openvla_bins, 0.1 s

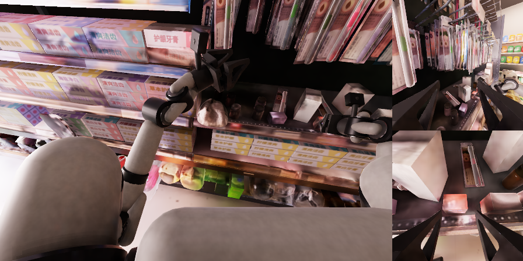R 518 -24 610, 21 -11 97, 97 17 -19, 61. L 108 -193 418, 86 -51 6, 43 65 -62, 70. Base. Camera 467, 0 -69 -72

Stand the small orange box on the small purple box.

129 127 133 127 128 129 174 128 128 128 128 128 128 199 128 128 128
